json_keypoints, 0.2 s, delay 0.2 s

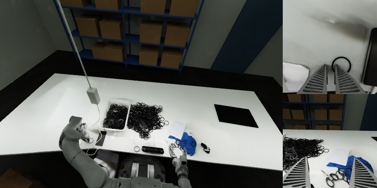R 355 -262 228, 93 -1 -37, -1 -100 1, 119. L 400 603 16, 0 1 -100, 14 -99 -1, 20. Camera -51 35 1280, 68 5 -73, 10 -99 3
{"right": {"points": [243.4, -260.4, 271.9, 355.7, -192.5, 227.2, 354.1, -331.3, 227.9]}, "left": {"points": [400.9, 602.3, 135.7, 403.3, 583.3, 15.5, 397.5, 623.3, 15.8]}}

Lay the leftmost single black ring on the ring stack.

{"left": {"points": [402.7, 601.1, 135.1, 406.1, 581.0, 15.1, 400.3, 621.4, 15.1]}}
